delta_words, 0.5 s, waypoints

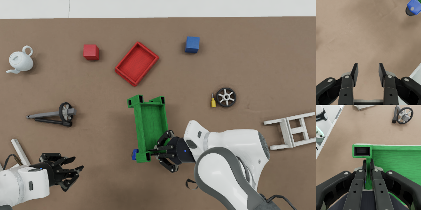R -19 726 -74, -79 60 -12, -12 4 99, 9. L -276 730 -114, 40 91 11, 73 -24 -64, 42. Camera 873, 0 99 12, 100 0 0

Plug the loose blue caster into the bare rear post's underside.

R left 12 down 3 near 23 tipaway 3 ccw 2 tipright 29 close 9 L left 152 down 31 near 49 tipnear 16 ccw 40 tipleft 10 open 1
